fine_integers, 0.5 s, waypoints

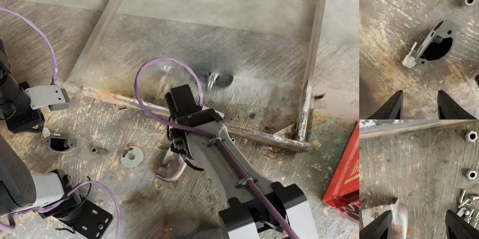R 268 36 68, 24 1 -97, 9 -100 1, 51. L 116 391 127, -2 -1 -100, -54 -84 2, 32. Camera 23 -50 796, 36 21 -91, 49 -87 0
26762,3638,6776,31156,1490,3743,5087,11615,39130,12727,30027,-8792,-194,3224

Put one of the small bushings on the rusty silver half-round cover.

33916,-1349,6750,31020,3535,5686,2216,11593,39149,12729,30028,-8793,-209,3236
